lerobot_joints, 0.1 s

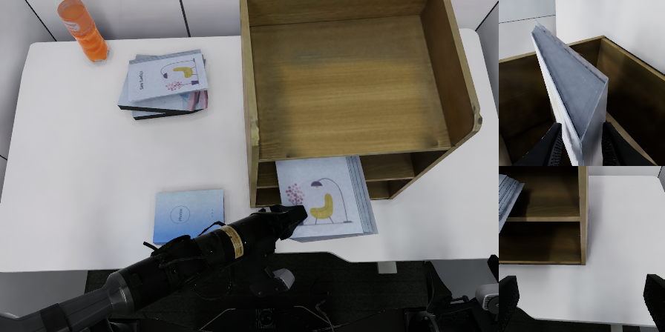R joints 2 0 -30 2 65 -2, 101 -300 259, 86 7 -50, 6 -100 -2, 99. L joints -61 75 -45 -2 6 106, 194 -36 245, 39 -75 -54, -8 55 -83, 29. Camera 46 31 957, 32 1 -95, -3 -100 -2
{"right_j1.pos": 2.4, "right_j2.pos": -0.4, "right_j3.pos": -29.5, "right_j4.pos": 1.5, "right_j5.pos": 65.2, "right_j6.pos": -1.5, "right_grip.pos": 100, "left_j1.pos": -60.8, "left_j2.pos": 75.3, "left_j3.pos": -45.3, "left_j4.pos": -2.3, "left_j5.pos": 5.8, "left_j6.pos": 105.7, "left_grip.pos": 30}

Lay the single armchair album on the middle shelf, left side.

{"right_j1.pos": 2.4, "right_j2.pos": -0.4, "right_j3.pos": -29.5, "right_j4.pos": 1.5, "right_j5.pos": 65.2, "right_j6.pos": -1.5, "right_grip.pos": 100, "left_j1.pos": -58.3, "left_j2.pos": 75.6, "left_j3.pos": -46.0, "left_j4.pos": -1.6, "left_j5.pos": 5.2, "left_j6.pos": 111.1, "left_grip.pos": 0}
